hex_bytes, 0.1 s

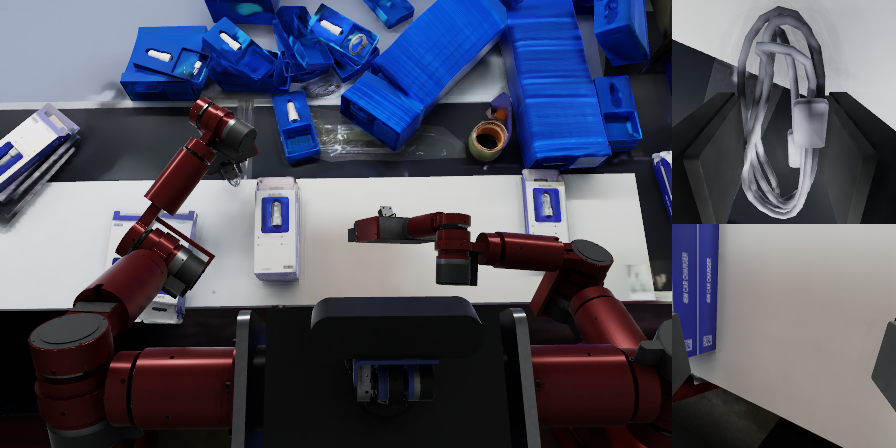R 60 1167 333, -47 87 16, 88 46 10, 78. L -266 1235 516, 0 100 0, -91 0 -41, 30. Camera 1285, -1 96 29, 100 1 0

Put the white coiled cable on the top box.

80080080080080080000D82D7F67BD800800800A83
